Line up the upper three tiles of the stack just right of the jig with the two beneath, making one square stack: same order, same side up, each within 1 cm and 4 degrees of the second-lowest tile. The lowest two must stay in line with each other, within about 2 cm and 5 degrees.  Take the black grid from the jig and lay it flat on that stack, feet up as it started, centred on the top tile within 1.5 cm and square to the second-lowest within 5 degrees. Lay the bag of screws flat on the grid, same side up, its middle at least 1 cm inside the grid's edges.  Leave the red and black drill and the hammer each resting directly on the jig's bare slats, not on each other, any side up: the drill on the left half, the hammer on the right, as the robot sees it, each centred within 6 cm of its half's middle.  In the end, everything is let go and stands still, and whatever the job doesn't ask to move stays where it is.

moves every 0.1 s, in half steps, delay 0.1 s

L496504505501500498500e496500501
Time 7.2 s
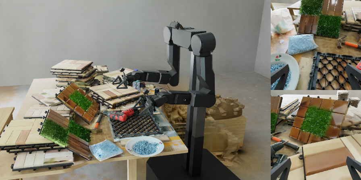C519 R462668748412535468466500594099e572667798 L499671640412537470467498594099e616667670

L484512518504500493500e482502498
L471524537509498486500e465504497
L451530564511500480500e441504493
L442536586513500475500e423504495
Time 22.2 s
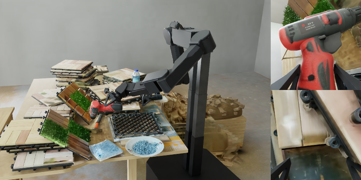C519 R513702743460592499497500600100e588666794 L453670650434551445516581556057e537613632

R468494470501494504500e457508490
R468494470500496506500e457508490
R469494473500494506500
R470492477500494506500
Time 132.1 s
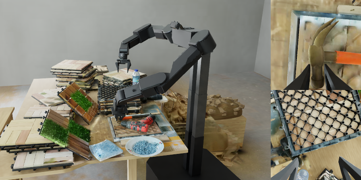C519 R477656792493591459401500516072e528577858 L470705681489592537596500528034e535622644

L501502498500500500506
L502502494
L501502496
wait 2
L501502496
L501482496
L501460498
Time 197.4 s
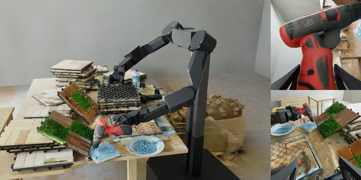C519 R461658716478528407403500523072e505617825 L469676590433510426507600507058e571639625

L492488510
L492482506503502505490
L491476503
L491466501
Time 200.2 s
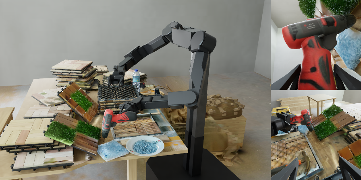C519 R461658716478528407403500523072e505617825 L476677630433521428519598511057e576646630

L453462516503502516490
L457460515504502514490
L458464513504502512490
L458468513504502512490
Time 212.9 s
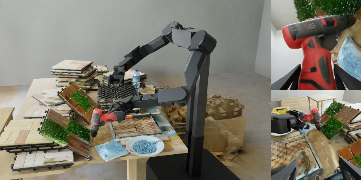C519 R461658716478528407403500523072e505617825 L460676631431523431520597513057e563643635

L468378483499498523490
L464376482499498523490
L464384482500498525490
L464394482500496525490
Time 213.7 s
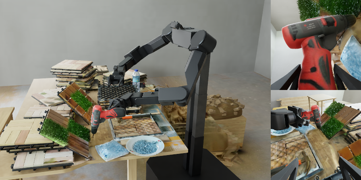C519 R461658716478528407403500523072e505617825 L459670631431523431520597513057e563642633

L472420482500498519490
L484454490500500513490
L501494496
L506512500
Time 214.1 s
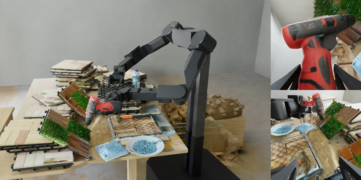C519 R461658716478528407403500523072e505617825 L455658629430516430510599513057e561639632

L504512499
L504510499
L503506499
hold
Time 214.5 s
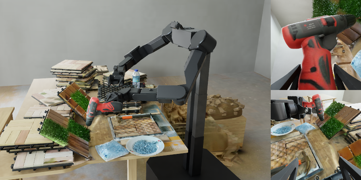C519 R461658716478528407403500523072e505617825 L455659629430517430510599513057e561639631

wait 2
L512500483
L523500468501498498490
L537498453
L538494456504498499490
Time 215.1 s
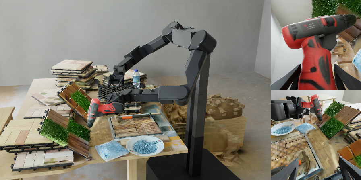C519 R461658716478528407403500523072e505617825 L458660624431517430512599512057e564639629

L539486454504496501490
L538482456
L539484452505498504490
L542488449
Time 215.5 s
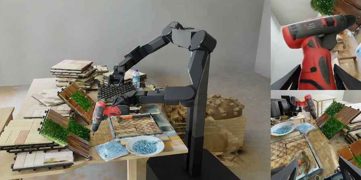C519 R461658716478528407403500523072e505617825 L466659614433517428512598512057e572637622

L543494447
L541494446504498501490
L541496446
L541496446
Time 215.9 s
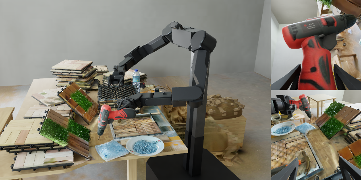C519 R461658716478528407403500523072e505617825 L475660603434518428513598513057e581635617

L544498445503496503490
L544500443503494503490
L543500443
L543500441
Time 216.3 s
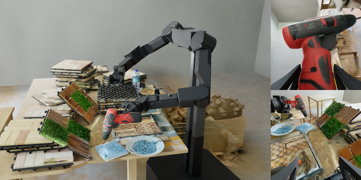C519 R461658716478528407403500523072e505617825 L483661593434518427512598513057e589633612

L546502437
L544504437502494501490
L533502452502494501490
L523510461502494501490
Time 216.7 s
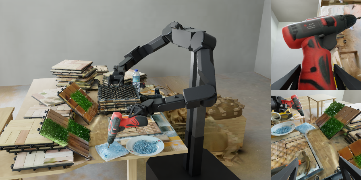C519 R461658716478528407403500523072e505617825 L490662584434518427512598514057e595630609

L522518467
L521526469503494499490e505498497
L518530472503494499490e500500500
L511526480
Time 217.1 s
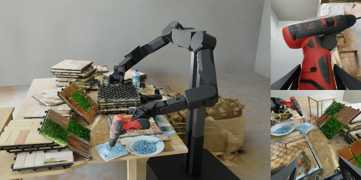C519 R461658716478528407403500523072e505617825 L492665581434518427511598514057e597630609

L507522485
L505522491
L503524499
L502526501
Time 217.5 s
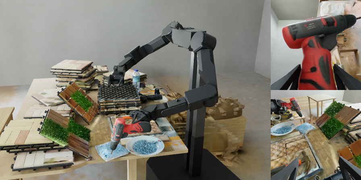C519 R461658716478528407403500523072e505617825 L493667578435517426511599513057e596630609

L501528503
L501524504
L501518503
L501512503
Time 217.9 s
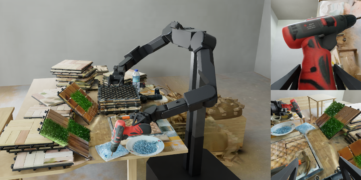C519 R461658716478528407403500523072e505617825 L493670578435518426511598514057e596631610

L501510503
L502508501
L502508501
L502508501
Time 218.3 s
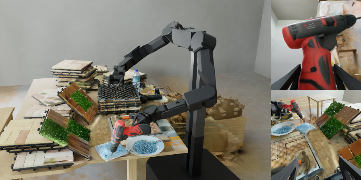C519 R461658716478528407403500523072e505617825 L493671579435518426511598514057e596631610

L500504500
hold
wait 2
L498506499
L498514499
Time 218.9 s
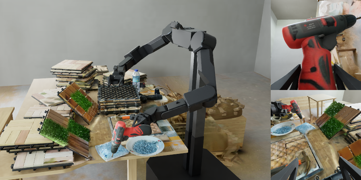C519 R461658716478528407403500523072e505617825 L494671578436518426511598514057e596632611

L500522500
L502524501
L501526503
L501528503
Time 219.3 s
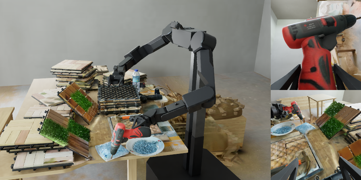C519 R461658716478528407403500523072e505617825 L493675579436518426510598515057e594634612

L498524506
L497522509
L490514516
L485508518
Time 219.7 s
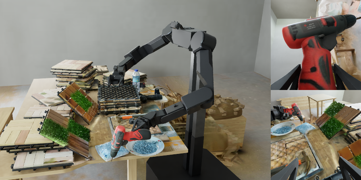C519 R461658716478528407403500523072e505617825 L493678579436518425510598515057e593636614

L480502521
L475496519
L472492516
L465486516
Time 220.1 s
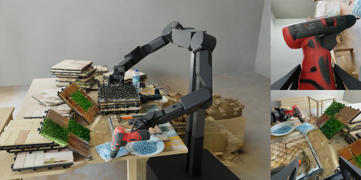C519 R461658716478528407403500523072e505617825 L492681582437519425512598515057e591637616

L462484519
L459482522
L456482523
L455482527
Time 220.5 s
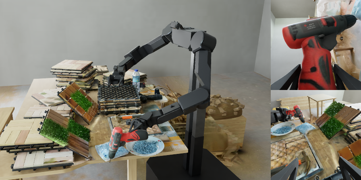C519 R461658716478528407403500523072e505617825 L489681582438519424512598515057e588638617

L453482528499504504490
L454482531501506504490
L459482528501506504490
L461482529501508504490
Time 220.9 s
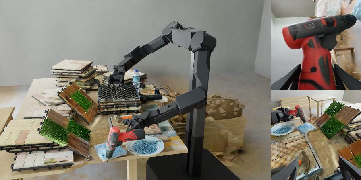C519 R461658716478528407403500523072e505617825 L486681583439519423513598514057e585638618

L460484531501508504490
L459482533501508504490
L456484536501508504490
L456482536501508504490
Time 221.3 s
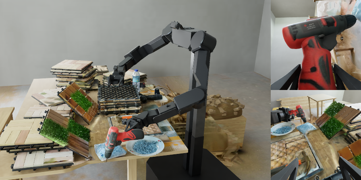C519 R461658716478528407403500523072e505617825 L484681584439519423513598514057e583638619

L456482538501508504490
L461484535501508504490
L466484533501508504490
L468484532501508504490
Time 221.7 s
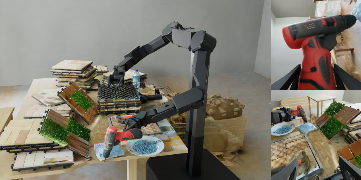C519 R461658716478528407403500523072e505617825 L482681585439519423513598514057e581638619

L470484532501508504490
L468484532501508504490
L468484532501508504490
L472484527503508505490
L480490523503506503490
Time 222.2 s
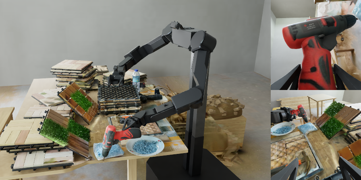C519 R461658716478528407403500523072e505617825 L480680586438518423512598514057e580638620

L490494516
L494496513
L494496513
L494496513
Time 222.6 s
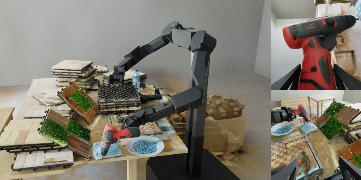C519 R461658716478528407403500523072e505617825 L479679587438518424512598514057e580638620

L494496511
L495498509
L496498507
L496498505
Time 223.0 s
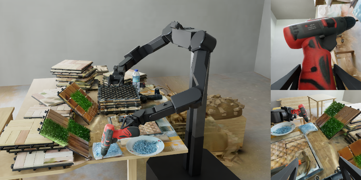C519 R461658716478528407403500523072e505617825 L479679587437518424512598514056e580638620

L496498505
L498498506
L498498506
L499500504
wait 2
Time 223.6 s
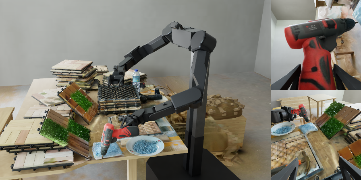C519 R461658716478528407403500523072e505617825 L478678589436518425511598514056e580638620

L504506495
L504506495
L501492496
L499476497
L501462496
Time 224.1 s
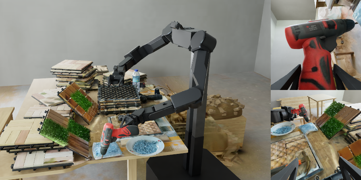C519 R461658716478528407403500523072e505617825 L478678589436519425511598515056e580638620

L505452491
L510446484
L514450477
L525450458492492497490
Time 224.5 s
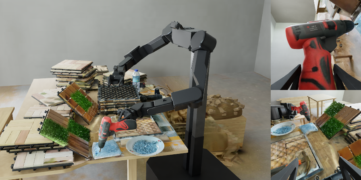C519 R461658716478528407403500523072e505617825 L474671597432521429511598518056e580637618

L530446441491488497490
L529444438492490499490
L522442446493492502490
L522458448494490500490
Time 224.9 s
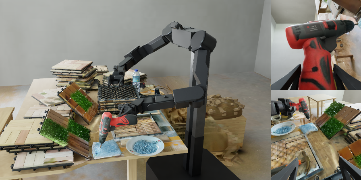C519 R461658716478528407403500523072e505617825 L476664597432521429512598517056e582634615

L520472448494488500490
L524482442494488498490
L524486441494488498490
L524484441494488500490
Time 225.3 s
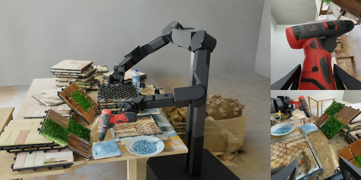C519 R461658716478528407403500523072e505617825 L475662598431521430512598517056e582633614

L525484439492486499490
L521488450494490498490
L512498470494494498490
L505502485
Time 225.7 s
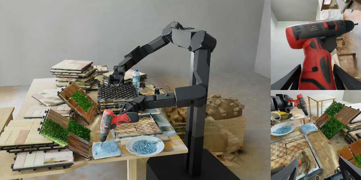C519 R461658716478528407403500523072e505617825 L478660591435519426511598516056e584632613

L502504494
hold
hold
hold
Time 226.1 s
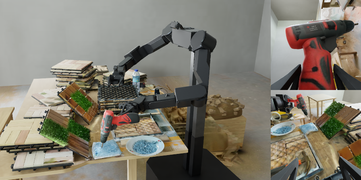C519 R461658716478528407403500523072e505617825 L478660590436518425511598514056e584632613

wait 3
L508504520510498508490
L515508537519494513490
L525516559528494518490
L526528578530498518490
L526528587532498519490
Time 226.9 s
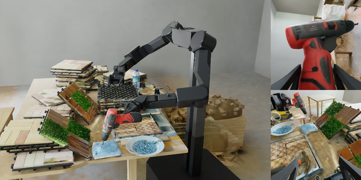C519 R461658716478528407403500523072e505617825 L483660594440520423498596526056e587636615

L526522580531496521490
L526514574530496523490
L528516573531496521490
L530518575531496521490
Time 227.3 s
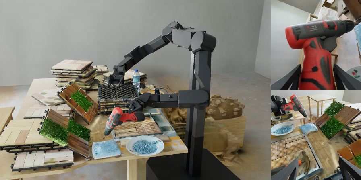C519 R461658716478528407403500523072e505617825 L487662604441524423483590540056e590642621

L528520579531496521490
L528518579531498521490
L526518578531498521490
L529518577531496521490
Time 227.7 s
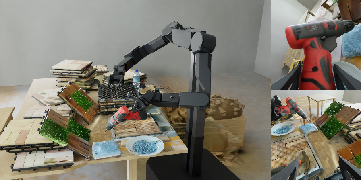C519 R461658716478528407403500523072e505617825 L492665615442529424467577554056e594650629

L531520578531498521490
L531524584531498521490
L533528585531498521490
L531530589531498521490
